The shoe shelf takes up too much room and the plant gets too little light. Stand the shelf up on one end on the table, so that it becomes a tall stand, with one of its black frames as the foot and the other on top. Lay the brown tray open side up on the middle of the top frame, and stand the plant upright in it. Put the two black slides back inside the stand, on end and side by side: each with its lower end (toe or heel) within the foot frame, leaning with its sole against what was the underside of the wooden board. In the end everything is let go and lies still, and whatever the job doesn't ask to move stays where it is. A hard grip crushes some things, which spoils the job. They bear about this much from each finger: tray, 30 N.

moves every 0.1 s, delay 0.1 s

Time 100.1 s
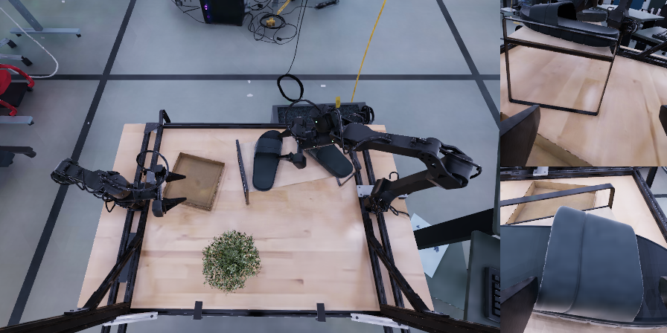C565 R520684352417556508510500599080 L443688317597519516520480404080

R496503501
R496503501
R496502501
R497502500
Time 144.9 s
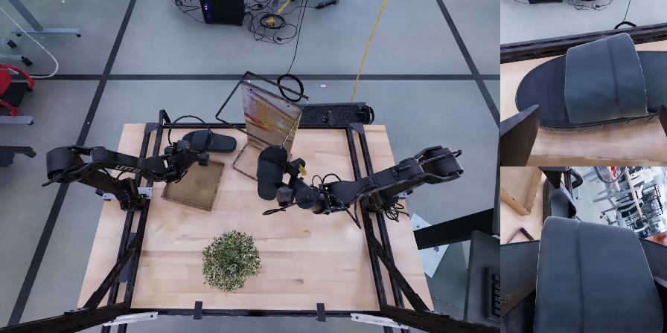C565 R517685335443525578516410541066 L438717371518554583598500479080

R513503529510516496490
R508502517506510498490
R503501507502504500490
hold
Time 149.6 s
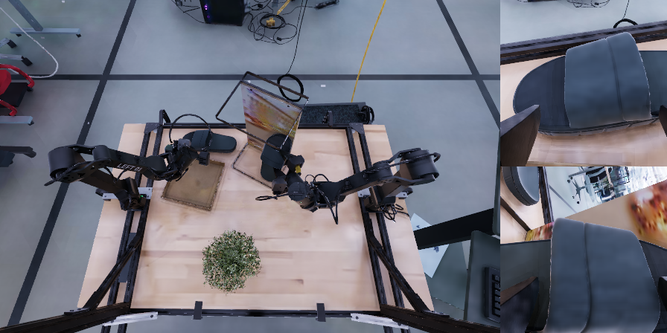C565 R521693344455518588519406529079 L439718374519554582597500478080

R507496488 L502505510
R507496488 L501505509
R507495489 L502504508
R506495489 L502504506
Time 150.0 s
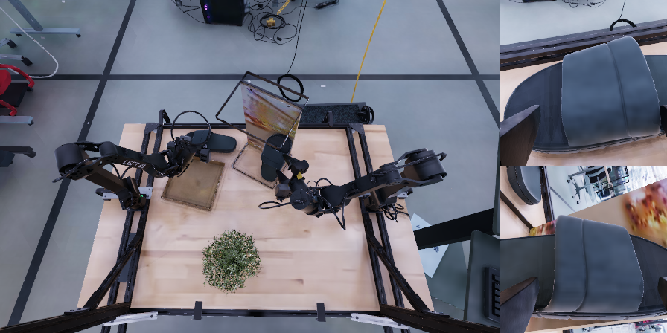C565 R524692339455517588519406529079 L440720378520555581597500476080

R505496490 L502503505
R504496491 L502503505
R504496492 L502503505
R503496495 L501503503
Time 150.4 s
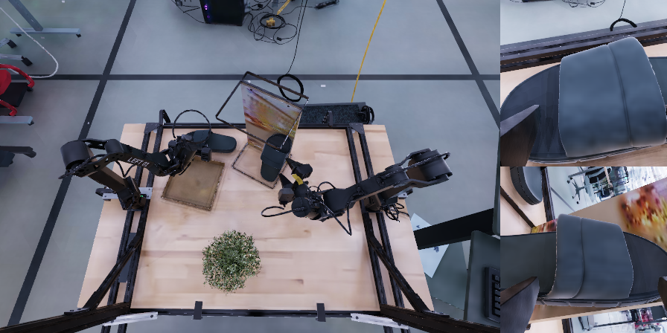C565 R526691335455517588519406529079 L440721380520555581597500476080

R503495495 L501502503
R502495495 L501501504
R503495496 L501501504
R502496496 L500502503
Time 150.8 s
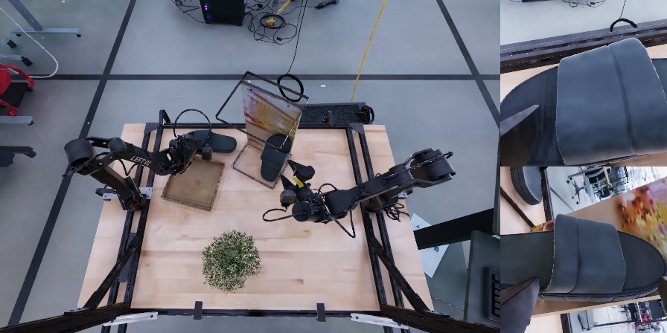C565 R527689334455517588519406529079 L440722381520555581597500476080

R502496497 L501502502
R501496496 L501501502
R502496497 L501501503
R501496497 L501501502
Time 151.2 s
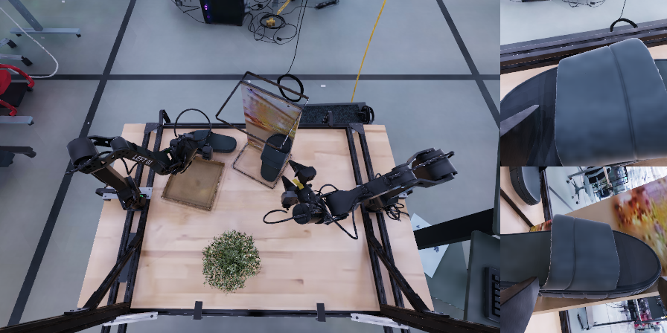C565 R527688332455517588519406528079 L441723382520555581597500476080

R501496497 L500502502
R502496498 L501501502
R502496497 L501502502
R502497497 L500501502
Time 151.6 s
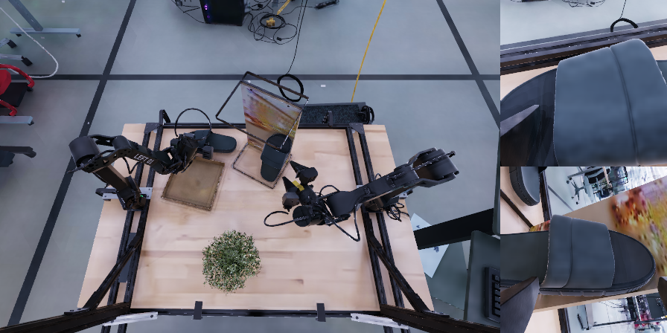C565 R528687331455517588519406528079 L441723383520555581597500476080

R501497497 L500502502
R502497498 L500502502
R502496497 L501501503
R501497498 L501501502
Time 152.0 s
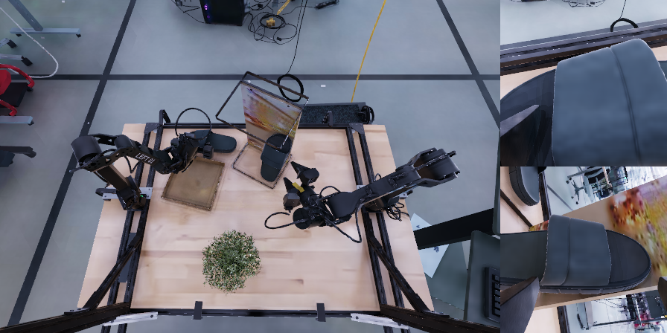C565 R529686330455517588519406528079 L441724383520555581597500476080

R500498499
hold
hold
hold
L500500500501501500460
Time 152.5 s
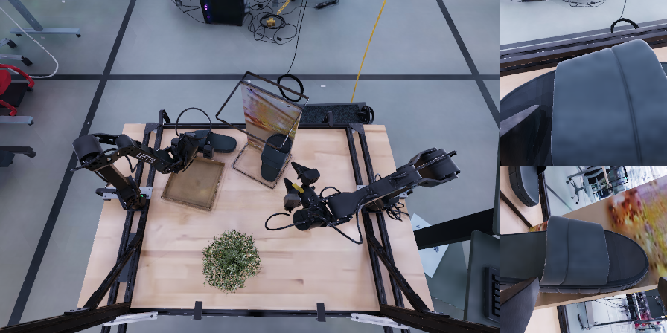C565 R529685330455517588520406529079 L441724384520555581597500476080

L499500500501500500460
L500500500500500500460
L500501500499500500460
L500500500500500500460
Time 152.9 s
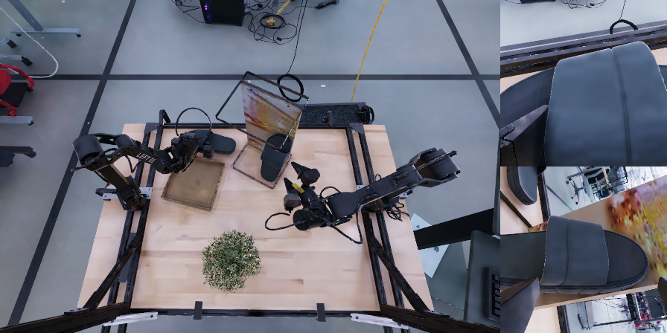C565 R529685330455517588520406529079 L442724384520554581597500475066

L499500499500500500460
L500482499
L499465500
L505464498505506502460
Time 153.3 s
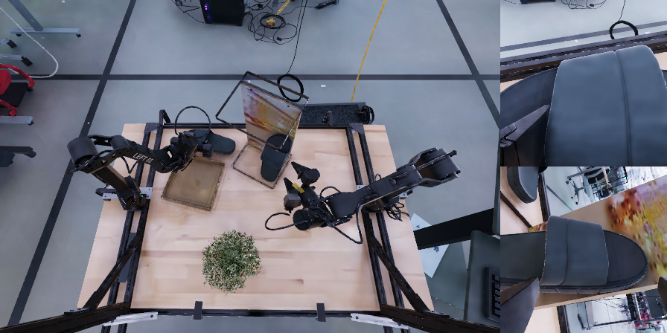C565 R529685330455517588520406529079 L441718383520555581597501475064

L510472495510512504460
L514480494512516505460
L513485494512515505490
L513487494512515505490
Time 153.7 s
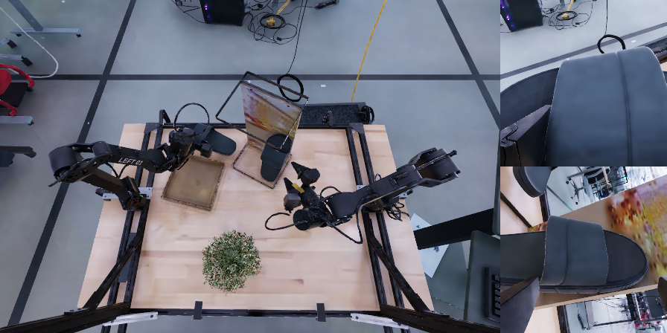C565 R529685330455517588520406529079 L446709382533545583590511458063

L513487494512515506490
L514486494512516505490
L514487494512516505490
L513487494512515505490
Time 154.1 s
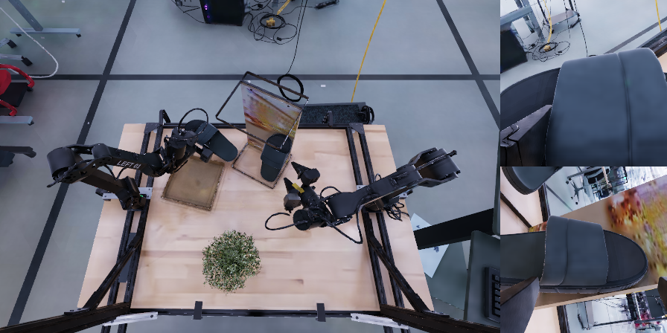C565 R529685330455517588520406529079 L451704379548535581578526443063

L513487494512515506490
L513488493512516506490
L513487493512516505490
L513487493512516505490
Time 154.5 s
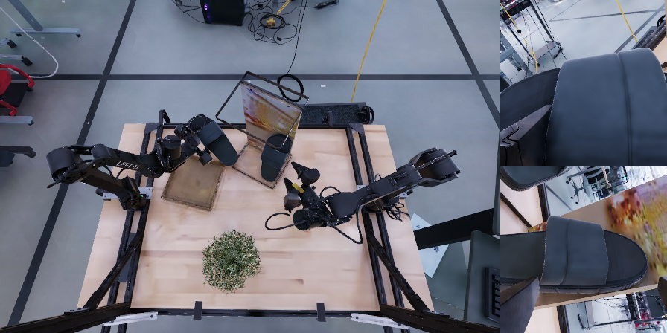C565 R529685330455517588520406529079 L456700377562527573561542433062

L514487493512515505490
L513487493512515505490
L514486493512516505490
L513487493512516505490
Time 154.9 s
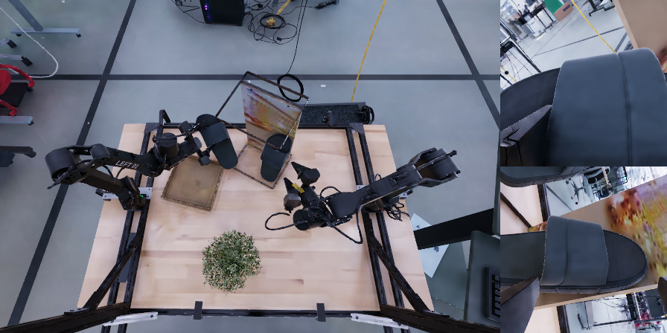C565 R529685330455517588520406529079 L461696374575522562542557429062

L514486493512516505490
L513487494512515505490
L513487493512515505490
L513488493512516505490
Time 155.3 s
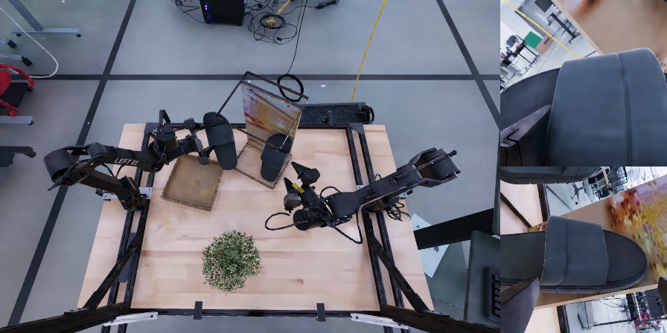C565 R529685330455517588520406529079 L467691371586519548522570433062

L513487492512516505490
L513487493512516505490
L513487492512516505490
L513487492512515505490
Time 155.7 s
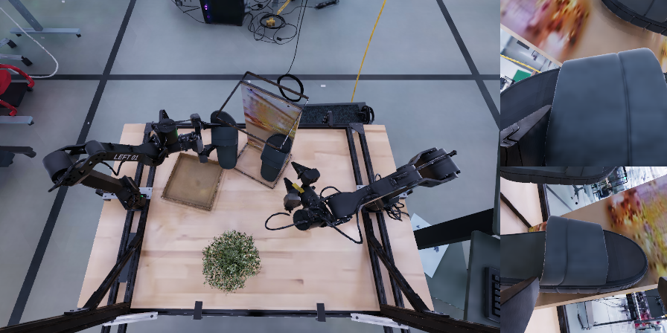C565 R529685330455517588520406529079 L472686369593519531502581442062

L513488493512515505490
L512488493512515505490
L512488493513516505490
L508491496508510503490
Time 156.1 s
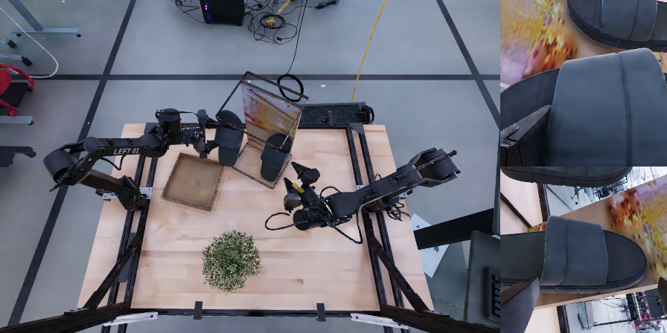C565 R529685330455517588520406529079 L477682365596523513485589457062

L503496499503503501490
hold
hold
hold
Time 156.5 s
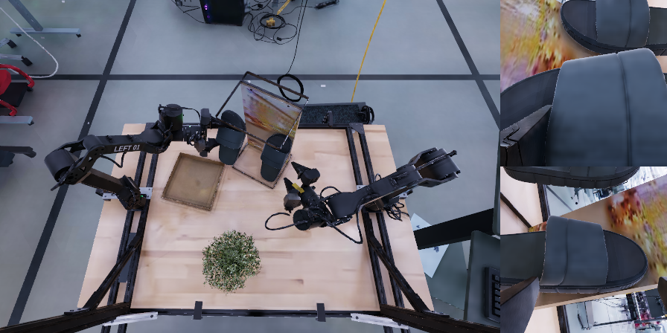C565 R529685330455517588520406529079 L478682365596524511483590460062

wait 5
L511502498501503500490
L533509495503508498490
L539512493504510498490
L521508495503506499490
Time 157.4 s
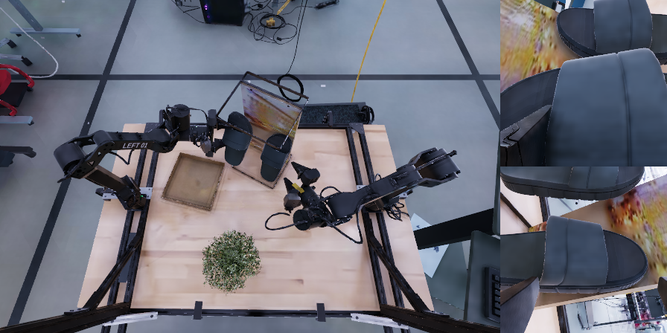C565 R529685330455517588520406529079 L488684363598521503481592465062

L505502499
hold
hold
hold
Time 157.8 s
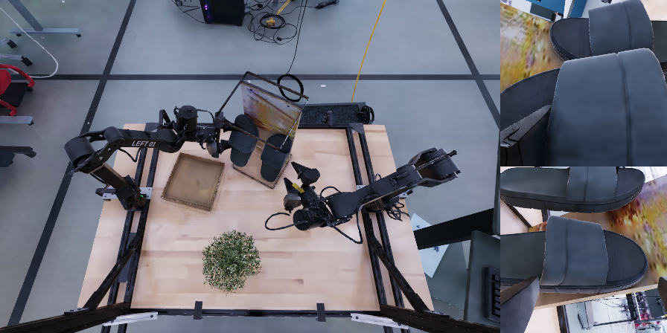C565 R529685330455517588520406529079 L489684363598521502481592466062

hold
L501502500
L502503501
L503503501500499500490
L503503501
L502502500
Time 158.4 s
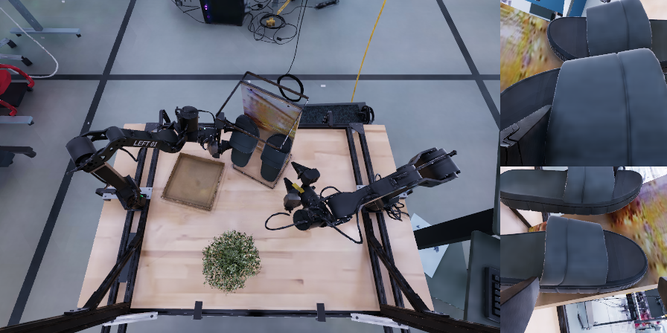C565 R529685330455517588520406529079 L490686363598521503481592466062

L502502501
L502503501
L503503500500499500490
L503503501
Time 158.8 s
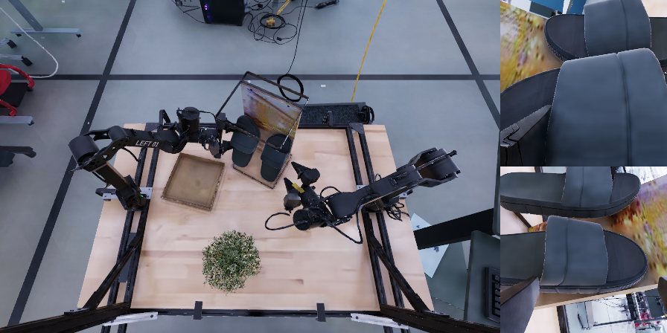C565 R529685330455517588520406529079 L491686363598521503481592466062

L502503501
L501503501
L502502501500499500490
L503503500
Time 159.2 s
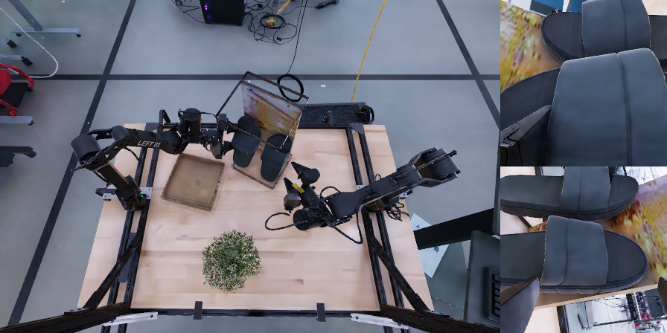C565 R529685330455517588520406529079 L491688364598521504481592466062

L503504501
L502502501
L502502501
L502502500500499500490
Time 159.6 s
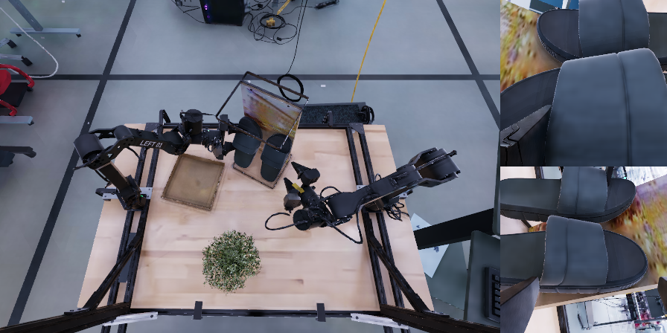C565 R529685330455517588520406529079 L492689364598522505481592466062

L503502500
L503503501
L502503501
L501502500
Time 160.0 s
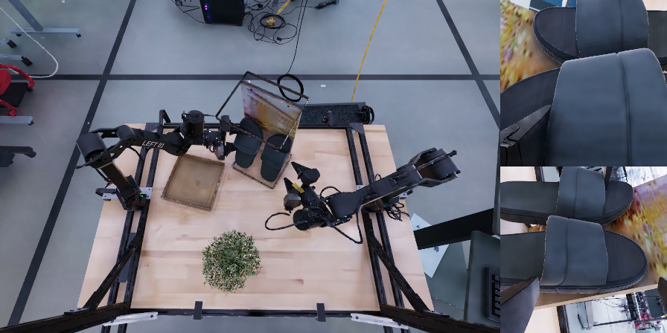C565 R529685330455517588520406529079 L493690364597522505481592466062

L501503500
L501504501
L501504500
L500504500
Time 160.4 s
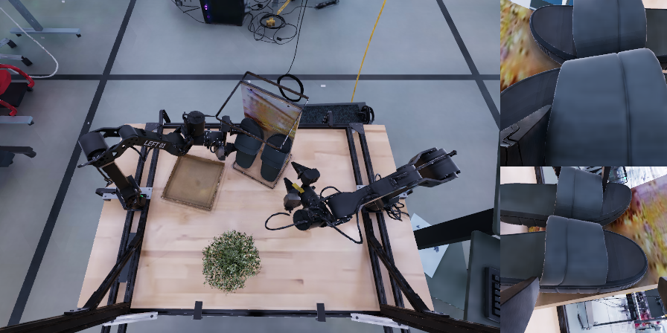C565 R529685330455517588520406529079 L494691364597522505481592466062

L500504500
L500505500
L500503500
L500503499
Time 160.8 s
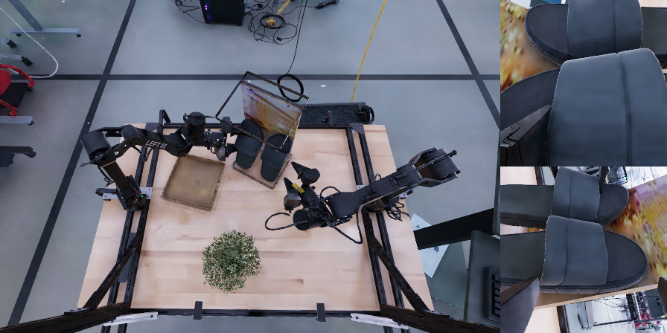C565 R529685330455517588520406529079 L494692364598522505482592466062

L500504500
L500505501
L500503500
L500503500
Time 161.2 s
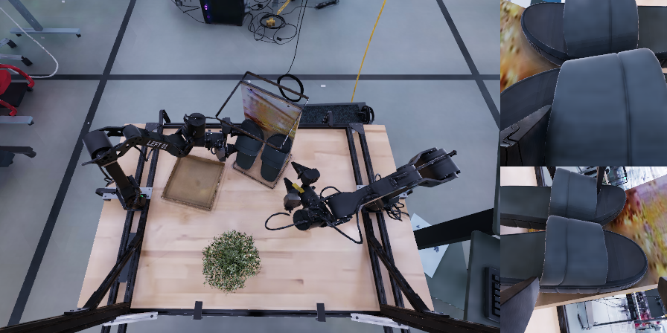C565 R529685330455517588520406529079 L494693364598521505482592466062

L500505499
L500500500
L500500500
hold
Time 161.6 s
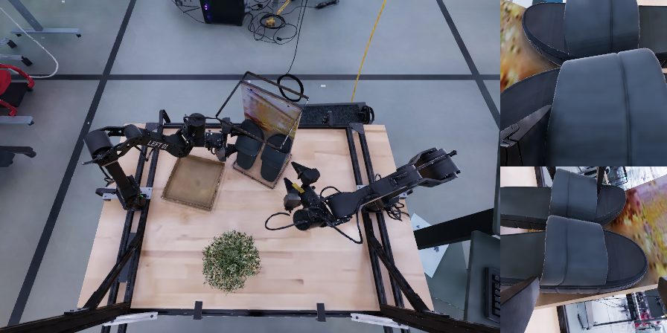C565 R529685330455517588520406529079 L494693364598521505482592466062

hold
hold
L500502500500500500519
L500502500500500500519
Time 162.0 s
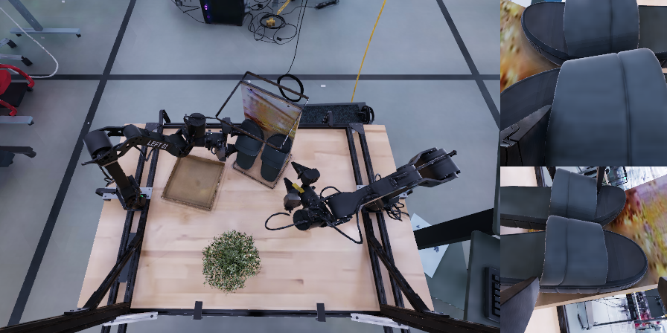C565 R529685330455517588520406529079 L494693364598521505482592466063

L500501500500500500517
hold
hold
hold
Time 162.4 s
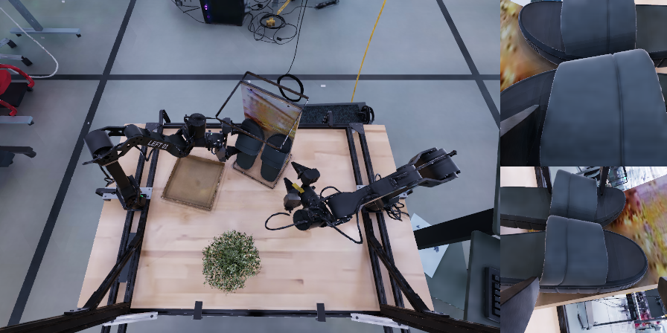C565 R529685330455517588520406529079 L494694364598521505482592465080

hold
L494498500
L488497499
L485496499
L485497499
L487497499
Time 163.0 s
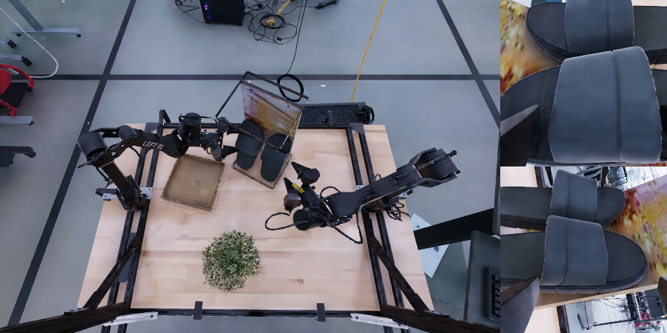C565 R529685330455517588520406529079 L489692364598521505482592466080

L487496499499500500500
L487496499498500501500
L486495500497500502500
L486495500497500502500
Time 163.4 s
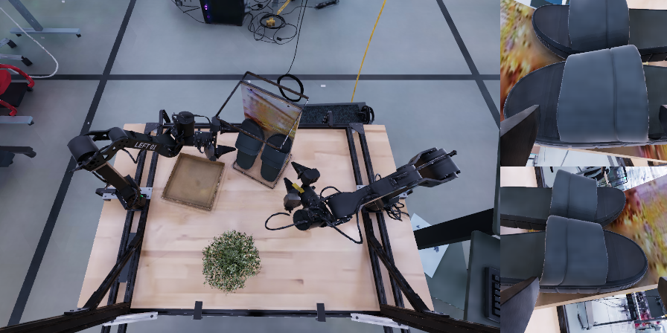C565 R529685330455517588520406529079 L484691364597522505481591463080

L486495499497500501500
L483491501491500504500
L481488503486499507500
L480486502483499508500
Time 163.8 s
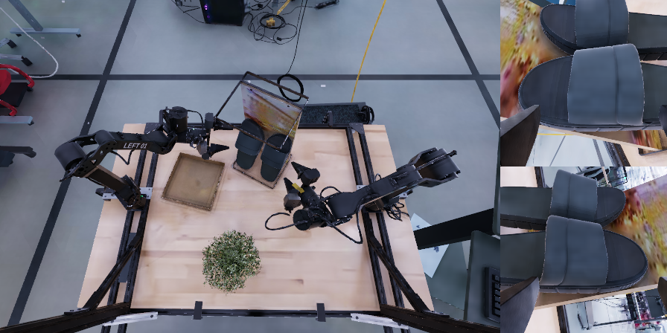C565 R529685330455517588520406529079 L477688365596529503476585453080

L480486502483499507500
L480485502483500507500
L480485503484499507500
L488490501491499504500
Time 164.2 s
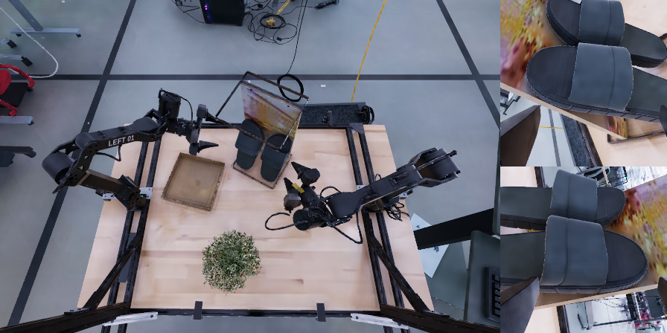C565 R529685330455517588520406529079 L469682366593538496469569434080

L496497500497500502500
hold
hold
hold
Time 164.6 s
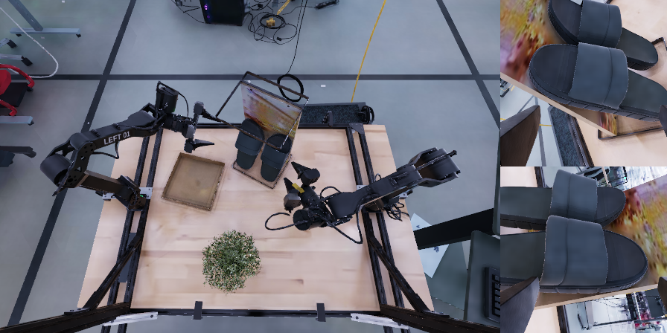C565 R529685330455517588520406529079 L468681366592539495468567433080

hold
L498506502497499501500
L489524507491498506500
L477544512483496512500
L466557513475494515500
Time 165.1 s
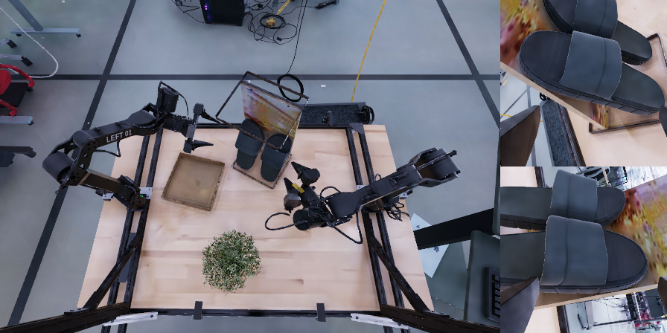C565 R529685330455517588520406529079 L463690368589546493465555424080

L458559508469493515500
L455554501465492513500
L457544496465492509500
L463532493468491505500
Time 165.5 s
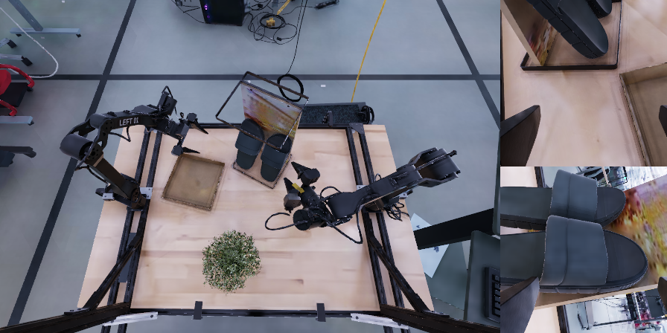C565 R529685330455517588520406529079 L446712369581555478469509405080

L472520492474492502500
L484510494484495501500
L494503498494498500500
hold
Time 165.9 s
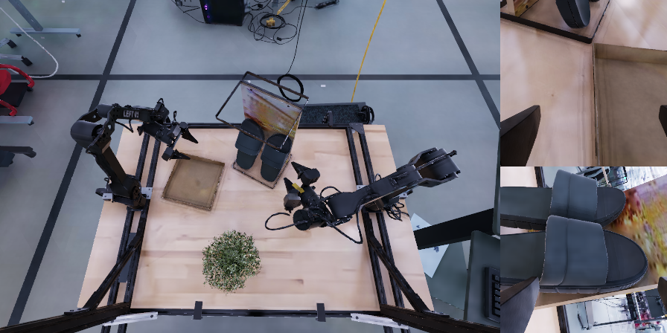C565 R529685330455517588520406529079 L438717367582550472476485404080

hold
hold
hold
L502505499500500500460
L504510497500501501460
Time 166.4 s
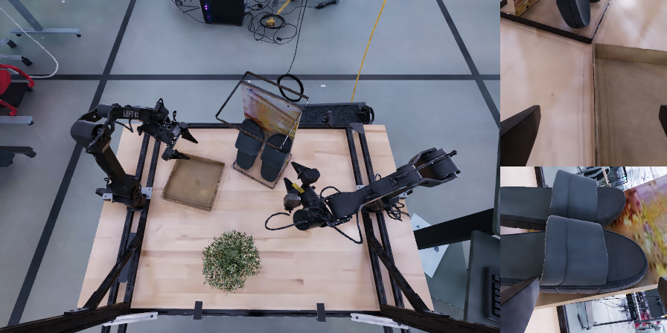C565 R529685330455517588520406529079 L438717367582550472476485404068

L504511495500501501460
L503510496500501500477
L503509496500500500489
L503509497
